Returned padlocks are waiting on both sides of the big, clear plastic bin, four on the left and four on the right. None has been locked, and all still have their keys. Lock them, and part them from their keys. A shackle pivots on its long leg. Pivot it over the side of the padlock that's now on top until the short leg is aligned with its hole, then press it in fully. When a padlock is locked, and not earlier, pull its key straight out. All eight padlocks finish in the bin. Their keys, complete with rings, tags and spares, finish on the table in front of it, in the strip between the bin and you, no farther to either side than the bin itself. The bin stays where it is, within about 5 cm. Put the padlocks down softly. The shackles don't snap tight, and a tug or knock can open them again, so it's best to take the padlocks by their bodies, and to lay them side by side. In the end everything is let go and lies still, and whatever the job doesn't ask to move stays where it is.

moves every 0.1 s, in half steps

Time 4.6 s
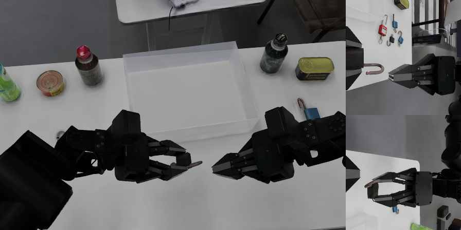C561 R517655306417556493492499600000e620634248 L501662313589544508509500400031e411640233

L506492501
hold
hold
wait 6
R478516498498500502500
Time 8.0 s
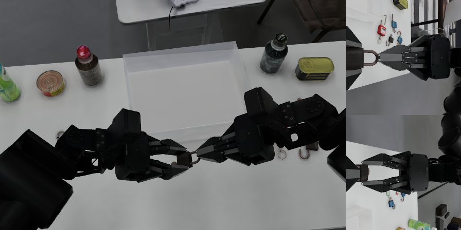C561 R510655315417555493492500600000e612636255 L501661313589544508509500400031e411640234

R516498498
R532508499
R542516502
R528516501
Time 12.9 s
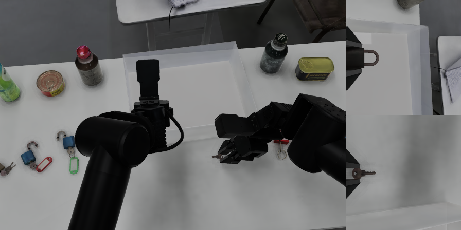C561 R528712335454588493484499599017e600634270 L483695365496576565600499507031e457646254

R483538492 L489590567494494501490
R493522493 L492586559
R498512496 L491564545
R501508494 L486546533501500506490
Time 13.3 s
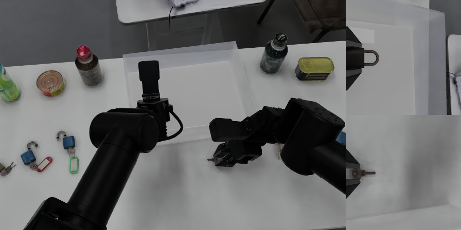C561 R526715335454588493484499599017e597635271 L482710375496577563600498509031e458636266

R501506494 L491526523
R501506494 L482510514501502510490
R501506494 L487496513501504508490
R501506494 L493496505
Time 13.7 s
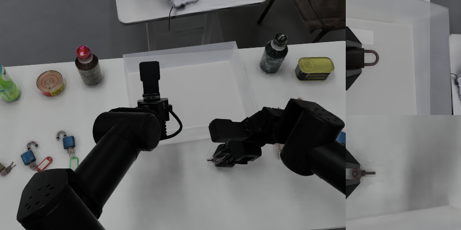C561 R526715334454588493483499599017e597635271 L482714378495577564600499508031e460628273

R502504496 L496498504
hold
L496500502
hold
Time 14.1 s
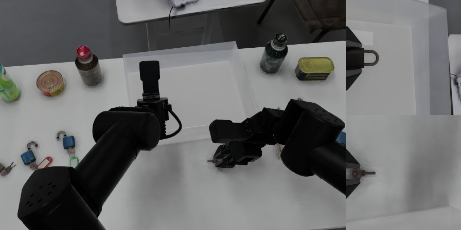C561 R527716334454588493483500599017e597635271 L481714378495577564600500508031e460627273

hold
hold
hold
R500500500500500500517 L500500500500498500514
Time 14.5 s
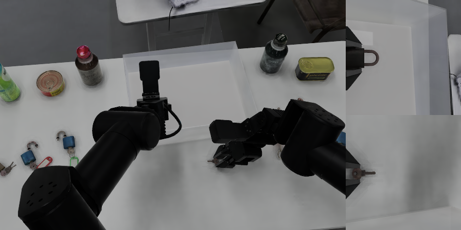C561 R527716334454588493483500599018e598635271 L481714378495577564600500508032e460627273

R500498500500500500517 L500500500500498500508
R502488500500500500513 L501488494500500500505
R502476500 L499478488
R508454505500506500500 L500454466
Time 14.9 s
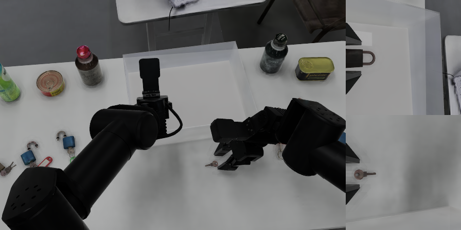C561 R527713334454589493484500599032e600634270 L481709376494576564600500509039e452628272

R515438510500514502500 L504432448
R531448515502536502500 L507410432500504498500
R544468517500556502500 L509400420
R555486514500568502508 L510402411504526498493
